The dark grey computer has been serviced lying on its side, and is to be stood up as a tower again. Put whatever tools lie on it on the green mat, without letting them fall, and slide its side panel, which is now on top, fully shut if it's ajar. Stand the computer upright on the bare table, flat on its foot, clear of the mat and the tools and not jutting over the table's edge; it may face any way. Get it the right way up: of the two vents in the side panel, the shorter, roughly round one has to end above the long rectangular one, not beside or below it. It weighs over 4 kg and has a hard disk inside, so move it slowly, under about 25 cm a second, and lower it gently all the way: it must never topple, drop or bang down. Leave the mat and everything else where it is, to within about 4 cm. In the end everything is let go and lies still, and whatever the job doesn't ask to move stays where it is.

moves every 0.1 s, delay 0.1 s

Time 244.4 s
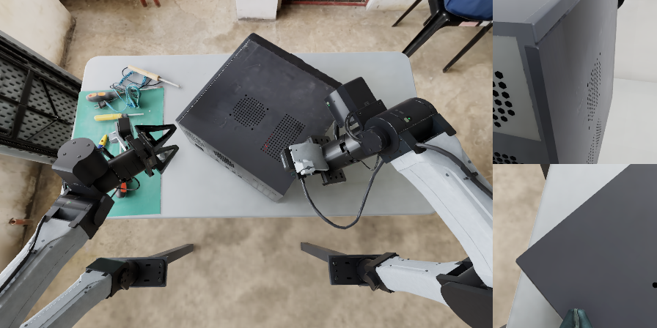C575 R533625276446583488480501598000 L458627299571530564522405520087

R525480503502527506500 L508524506473486522500
R526480503502527506500 L507524504473486522500
R527481503502527505500 L507521503474486522500
R527482503502527505500 L504522503477487519500
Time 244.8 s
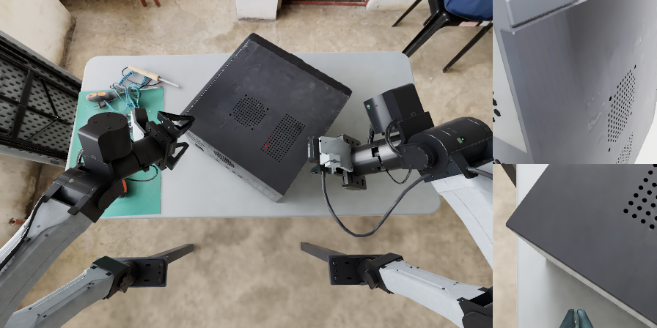C575 R543621276443582504508501600000 L467627303558554560538416539087

R526483503502526505500 L501524503481488516500
R517486502503519505500 L494525500485489512500
R507489501503511504500 L493527502489492509500
R499492500503505504500 L495524504492494506500
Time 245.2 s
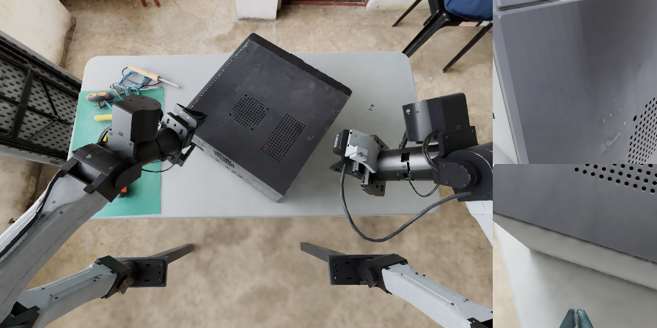C575 R552618276444581518531501595000 L471631305546569555545428553087

R497494500503502503500 L498521507495495504500
R497493500503501503500 L499514506496496503500
R497493500503501503500 L500510506498496502500
R497493499503500503500 L501508507499497501500
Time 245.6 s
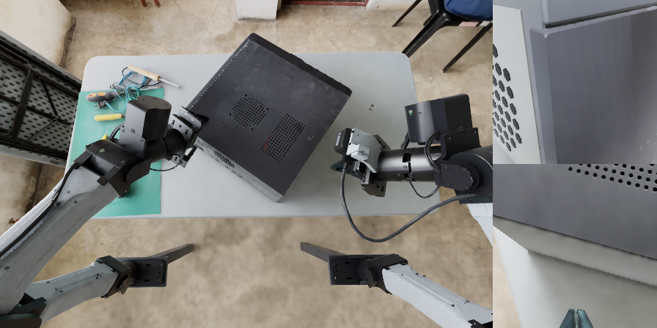C575 R552618277445581519534501594000 L471636306543574553546432557087

R497494499503500503500 L501508508499497501500
R497496499 L502510508499497501500
R497498499 L502510508499497501500
R497499499 L502509508499497500500
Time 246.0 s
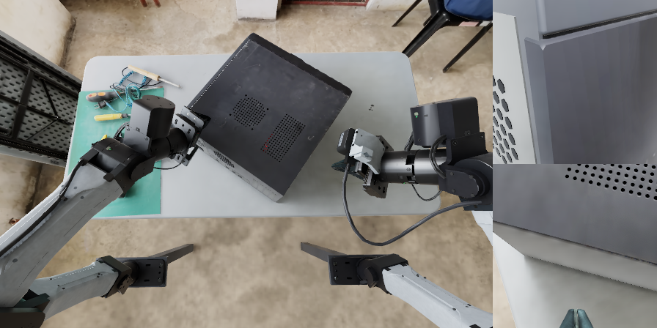C575 R552617277444580522535499594000 L472638307542574553546433558087

R498500499 L500508507499497500500
L499506505499497501500
L498505504499497501500
L498505503499497501500
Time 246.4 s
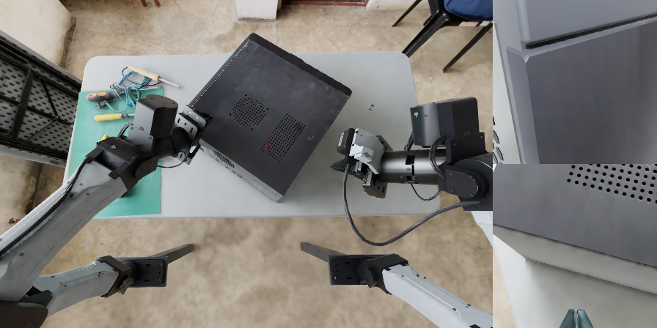C575 R551617276443579522535499594000 L473639308542573553546432557087

L498505503498497501500
L498506502498497501500
L498505502498498501500
L498502501
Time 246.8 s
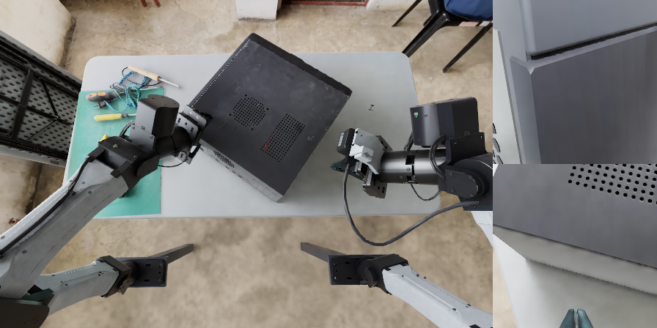C575 R551617276442579522535499594000 L473640309541574553545433558087

hold
hold
L498501499
L498502498
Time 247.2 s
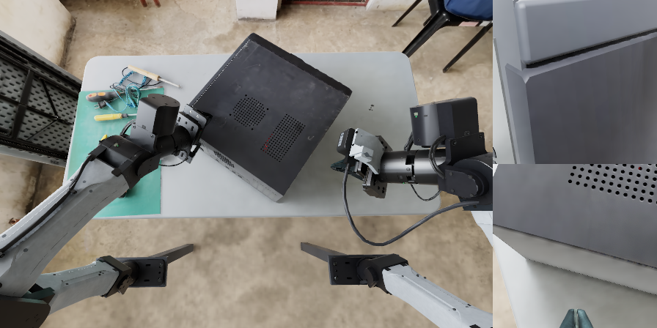C575 R551617276442579522535499594000 L473640310541574554545433559087

L499502499
hold
hold
hold
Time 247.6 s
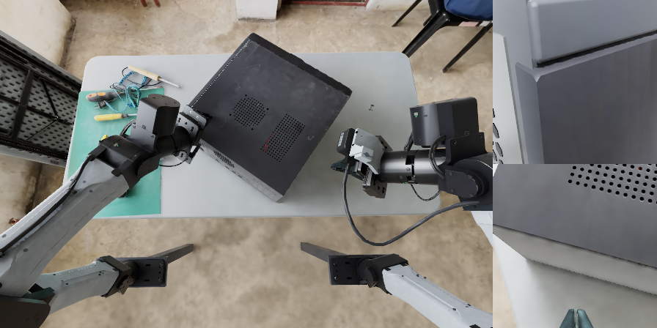C575 R551617276442579522535499594000 L472640309541574553545433559087

L501502501
L502503503
L503505505
L504505506
L503508504
L502512502499500501500
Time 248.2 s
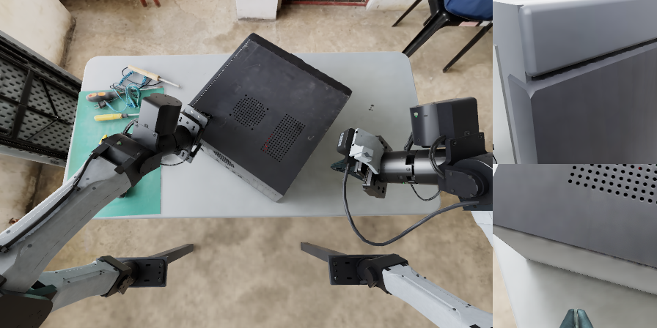C575 R551617276442579522535499594000 L473641310541575553545433559087

L501515500497500502500
L501519499496500502500
L501523498495500503500
L500527497495500503500
L500531496494500504500
L500534496493500504500
L500536495493500504500
L500537495492500504500
L500537495492500504500
L500537495492500504500
L500537495492500505500
L500537495492500505500
L500537495492500505500
L500537495492500504496
L500537495493500504500
L500537495493500504500
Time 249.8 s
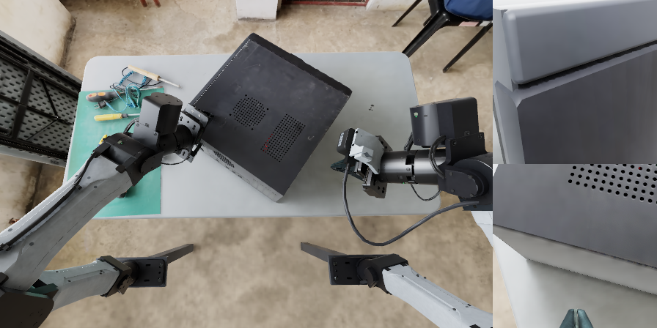C575 R551617276442579522535499594000 L473641311541575553545433559088

L500537495493500505506
L500537495493500504500
L499536495493500504504
L499536494494500503500
L499536494495500503490
L499535494496500502490
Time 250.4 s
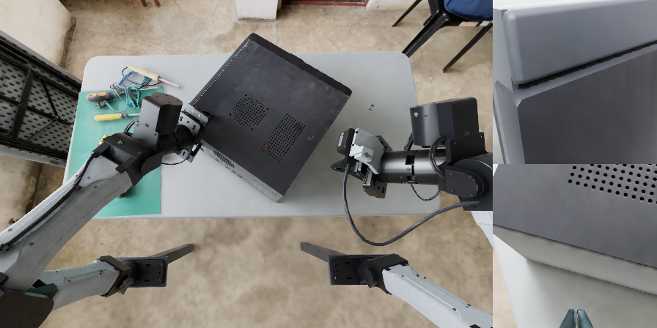C575 R551617276442579522535499594000 L473641311541574553545433559087

L499535494496500502490
L499535494496500502493
L499535494496500502493
L499534494496501501493
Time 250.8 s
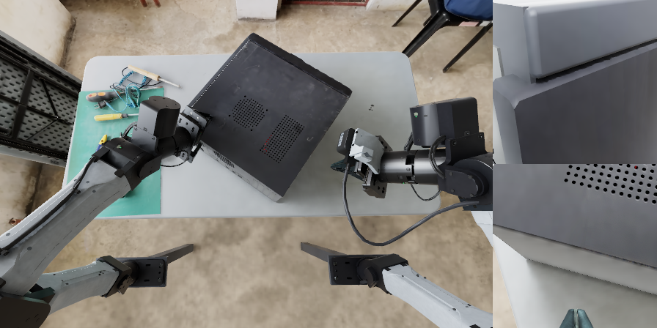C575 R551617276442579522535499594000 L473641310542572555544431558084

L499534494496501501490
L500533494496501501490
L500533495497501501490
L500533495497501500504
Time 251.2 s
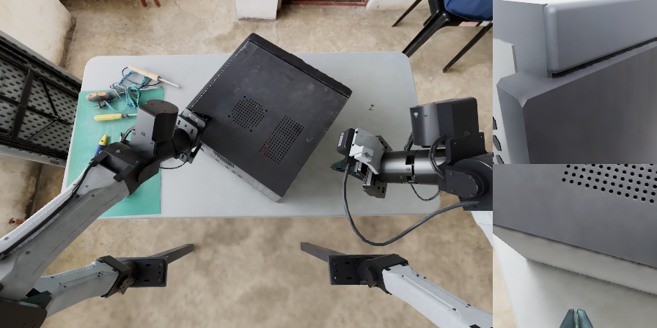C575 R551617276442579522535499594000 L472641310543570557543429556081

L500532495497501500490
L500532495497501500494
L500531495497501500493
L500531495497501500494
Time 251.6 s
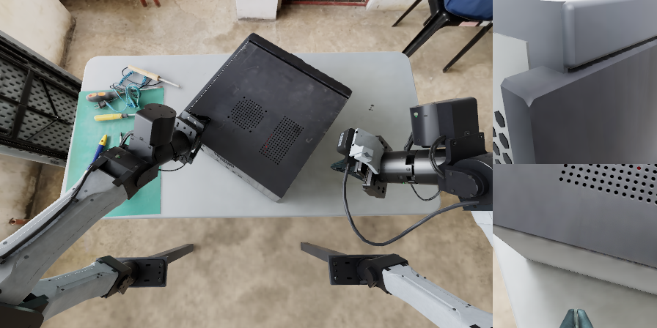C575 R551617276442579522535499594000 L472641309544568559541426554078

L500530495498501499490
L500530495498501499504
L501529495498501499490
L501529496498501499494
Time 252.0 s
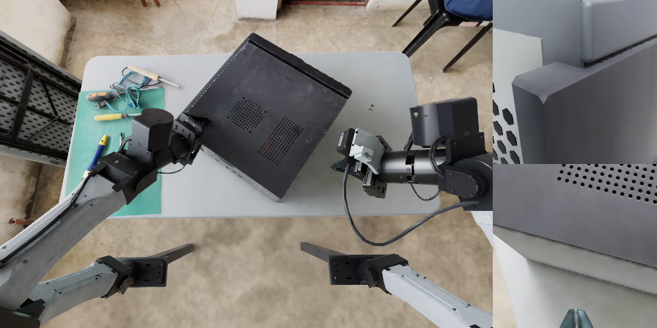C575 R551617276442579522535499594000 L472641309545565562540424551075

L501529496497501500495
L501529497496501500495
L502529497495502501506
L502529497495502501500
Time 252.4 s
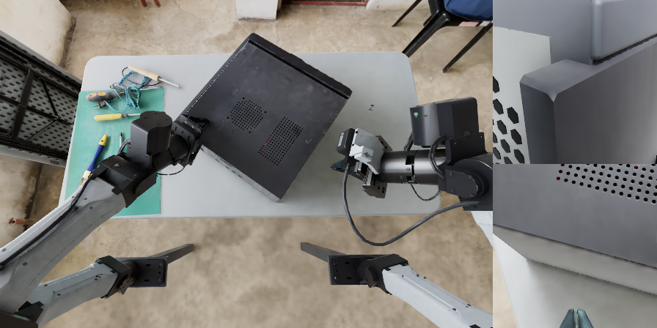C575 R551617276442579522535499594000 L472641308546563563539422550073

L502527497496502500514
L502525497496501500500
L502519497497501500496
L500511495498501500489
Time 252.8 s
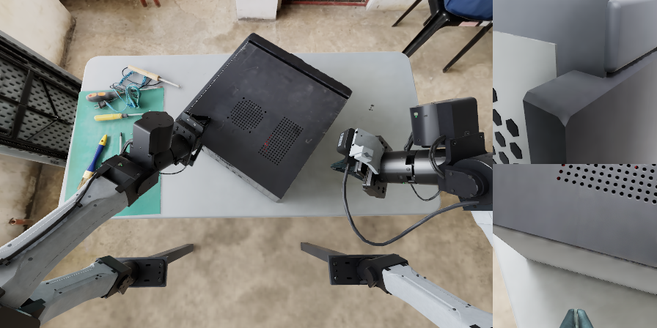C575 R551617276442579522535499594000 L472642309546562563538422549086

L499506496499501499490
L500504498500501499494
L500504497500501499494
L501505497500502499494
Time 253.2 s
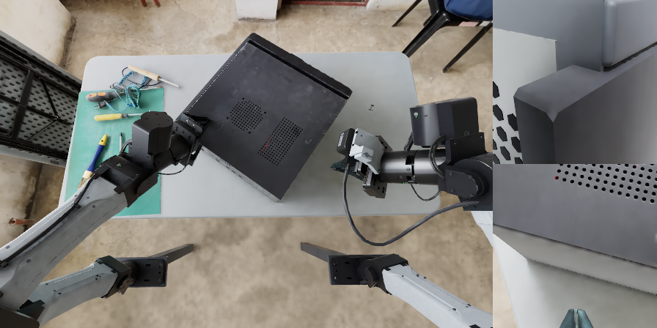C575 R551617276442579522535499594000 L472642309546562563538422549081

L501505497500502499505
L501505497
L501505497
L501505497
L501505498
L501505498
L501505498
